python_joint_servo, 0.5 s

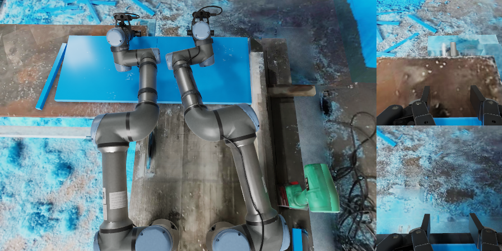R joints -74 -165 -29 -38 81 12, 1035 -5 23, 62 1 -79, 1 -100 0, 49. L joints 97 -11 25 -149 -94 4, 1031 375 22, 70 1 -72, 1 -100 0, 51. Camera 111 3 1106, 33 3 -94, 4 -100 -2
right.servo_j([-1.285, -2.882, -0.512, -0.669, 1.405, 0.207])
right.gripper.move(0.049)
left.servo_j([1.690, -0.189, 0.438, -2.593, -1.644, 0.068])
left.gripper.move(0.051)

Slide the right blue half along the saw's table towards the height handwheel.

right.servo_j([-1.285, -2.843, -0.557, -0.727, 1.417, 0.216])
right.gripper.move(0.050)
left.servo_j([1.690, -0.218, 0.468, -2.539, -1.640, 0.070])
left.gripper.move(0.050)
